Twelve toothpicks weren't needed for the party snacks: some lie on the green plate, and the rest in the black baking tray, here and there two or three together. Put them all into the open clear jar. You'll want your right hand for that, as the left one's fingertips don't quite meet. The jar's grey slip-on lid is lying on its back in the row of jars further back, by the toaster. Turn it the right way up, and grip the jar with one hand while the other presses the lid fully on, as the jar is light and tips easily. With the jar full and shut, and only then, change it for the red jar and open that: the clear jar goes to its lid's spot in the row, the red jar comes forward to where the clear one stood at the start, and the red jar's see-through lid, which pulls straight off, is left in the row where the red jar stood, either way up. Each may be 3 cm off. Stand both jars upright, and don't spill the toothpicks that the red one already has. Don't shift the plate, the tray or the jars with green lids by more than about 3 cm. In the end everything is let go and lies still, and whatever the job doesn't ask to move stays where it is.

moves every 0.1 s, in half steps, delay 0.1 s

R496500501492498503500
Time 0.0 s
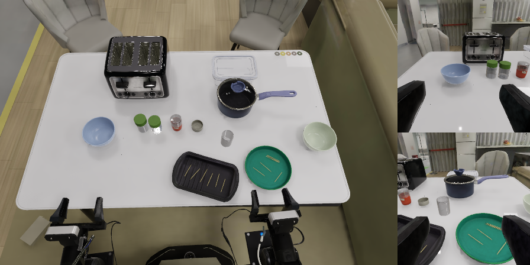C562 R557700303490512599599502510082 L411696295496507600600505504082

R493498504483496509500
R487496507472496512492
R485482510468496516492
R480476514463496517493
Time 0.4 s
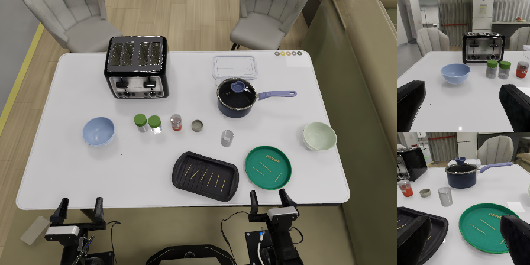C562 R556703303488524596599507511077 L411696295496507600600505504082

R478478517461498520500
R475480520459498519494
R473484522458500517495
R472486523456502516494
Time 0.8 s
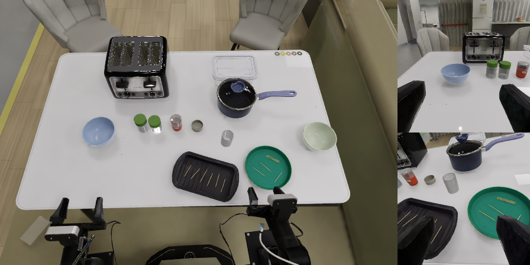C562 R552703305483545588598519509069 L411696295496507600600505504082

R471490524455502515500
R471494527455504512495
R472496529455504506500
R471500527455506503494
